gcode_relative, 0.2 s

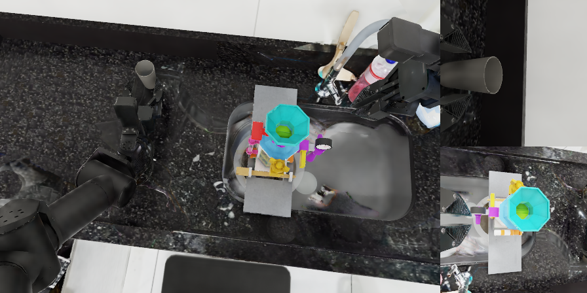R 451 -189 308, 0 34 -94, 100 0 0, 10. L 598 313 46, 96 9 -26, 9 -100 -1, 58. Camera 160 48 884, 31 4 -95, 12 -99 0

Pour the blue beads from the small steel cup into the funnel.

T1 G91 G1 X0.0 Y0.0 Z0.0 A0.0 B0.0 C0.0 S9.8
T2 G91 G1 X3.1 Y0.6 Z-0.8 A0.0 B0.0 C0.0 S57.4
